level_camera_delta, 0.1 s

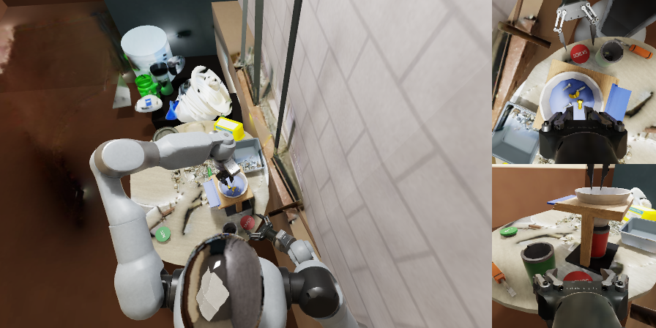R 22 1207 308, -68 47 56, 64 0 77, 85. L -70 1074 444, 6 100 -7, -80 0 -60, 21. Camera 1281, 0 89 45, 100 -1 0

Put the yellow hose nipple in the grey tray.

R500500500500500500501 L500521495499500501499
